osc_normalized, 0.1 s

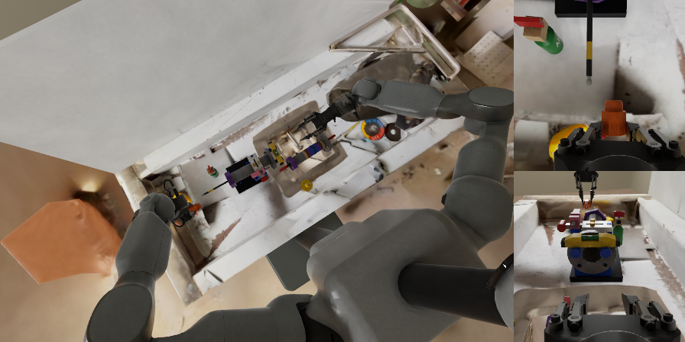R 452 -147 140, 3 88 -47, 100 -3 0, 46. L 417 406 113, -2 -13 -99, -100 4 1, 32. Camera 264 182 1069, 16 -9 -98, -52 -85 0

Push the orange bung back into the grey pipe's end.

[0.000, 0.000, 0.000, 0.000, 0.000, 0.000, -0.03, 0.049, -0.005, 0.003, 0.000, 0.000, 0.000, 1.00]
